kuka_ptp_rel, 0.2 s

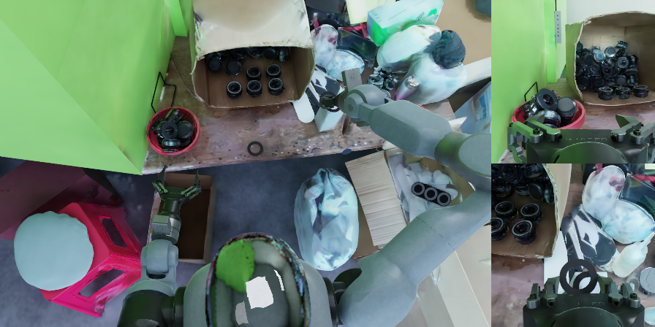R joints 58 42 -115 91 128 -23 19, 626 -305 166, 52 6 -85, 15 -99 2, 57. L joints 98 -80 -34 -129 -9 13 7, 421 198 156, 96 -17 -24, -18 -98 0, 103. Camera 33 9 1257, 33 -1 -94, -7 -100 -1

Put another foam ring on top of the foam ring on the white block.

R: PTP_REL {A1 2.15, A2 -1.61, A3 -2.16, A4 -0.31, A5 -0.78, A6 -1.88, A7 -3.16}
R: GRIP(16.4)
